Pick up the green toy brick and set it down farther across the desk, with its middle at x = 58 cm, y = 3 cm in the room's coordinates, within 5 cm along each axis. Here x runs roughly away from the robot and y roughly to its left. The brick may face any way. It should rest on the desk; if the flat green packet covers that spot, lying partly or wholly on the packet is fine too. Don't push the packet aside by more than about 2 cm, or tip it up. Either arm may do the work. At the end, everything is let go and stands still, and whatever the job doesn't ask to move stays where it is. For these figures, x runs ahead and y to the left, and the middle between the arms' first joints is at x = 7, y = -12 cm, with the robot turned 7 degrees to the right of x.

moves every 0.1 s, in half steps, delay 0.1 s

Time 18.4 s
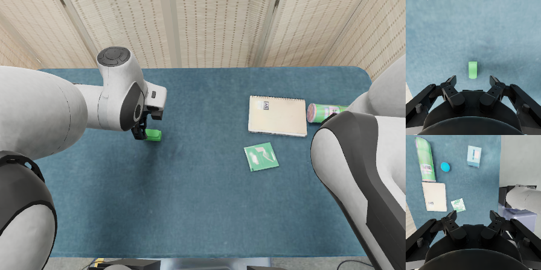C566 R567640293499600497494497400085e559553178 L452690341500600501491501400085e442552252

hold
hold
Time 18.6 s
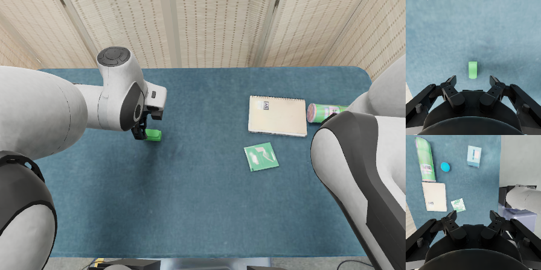C566 R567640293499600497494497400085e559553178 L452690341500600501491501400085e442552252

done
